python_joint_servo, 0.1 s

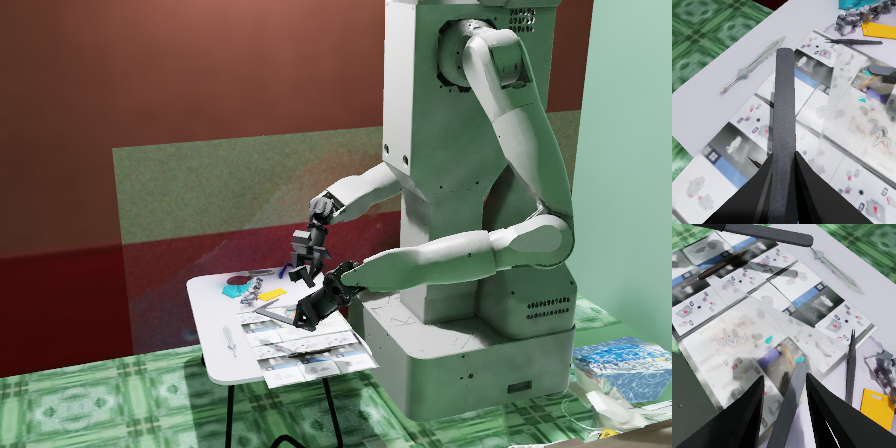R joints 23 -19 17 109 13 -31 31, 374 -67 89, 46 53 -71, 76 -65 1, 37. L joints -9 35 -22 -99 3 25 34, 451 162 88, 41 -57 -71, -82 -57 -1, 18. Camera 894 1714 926, -31 -89 -34, -94 33 0
right.servo_j([0.396, -0.333, 0.305, 1.894, 0.226, -0.541, 0.540])
right.gripper.move(0.037)
left.servo_j([-0.160, 0.612, -0.385, -1.726, 0.056, 0.433, 0.598])
left.gripper.move(0.018)

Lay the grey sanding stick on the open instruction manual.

right.servo_j([0.520, -0.269, 0.243, 1.932, 0.203, -0.526, 0.429])
right.gripper.move(0.036)
left.servo_j([-0.250, 0.564, -0.327, -1.772, 0.079, 0.483, 0.481])
left.gripper.move(0.012)
